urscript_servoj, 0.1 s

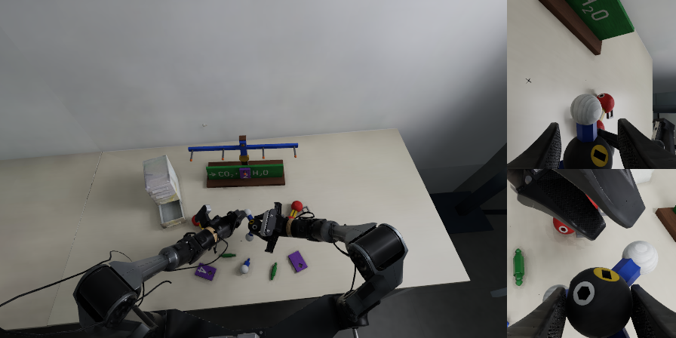R joints 25 97 -30 -60 -38 17, 271 -43 109, 36 76 -54, 93 -31 18, 49. L joints -43 95 -35 12 -22 -86, 292 14 138, 59 -61 -52, 15 -56 82, 43. Camera -87 -25 983, 56 -3 -83, -9 -100 -3
servoj([0.4313, 1.6970, -0.5280, -1.0517, -0.6676, 0.3001]) # right
rq_move(131) # right
servoj([-0.7431, 1.6564, -0.6047, 0.2161, -0.3922, -1.4996]) # left
rq_move(145) # left

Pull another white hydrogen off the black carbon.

rq_move(243) # right
servoj([-0.7458, 1.6870, -0.6232, 0.2041, -0.4028, -1.4835]) # left
rq_move(143) # left
